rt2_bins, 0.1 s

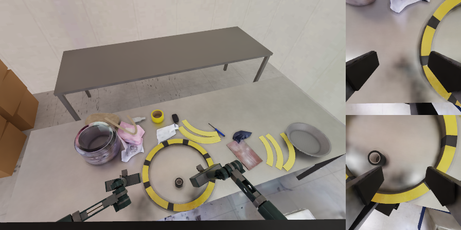R 432 -143 125, 31 19 -93, 48 -87 -2, 66. L 405 238 140, 36 10 -93, 26 -97 -1, 76. Base. Camera 109 -1 1034, 64 0 -77, -1 -100 0

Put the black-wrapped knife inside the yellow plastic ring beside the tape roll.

0 127 108 116 129 129 130 45 128 128 128 128 128 128 13 128 128 128
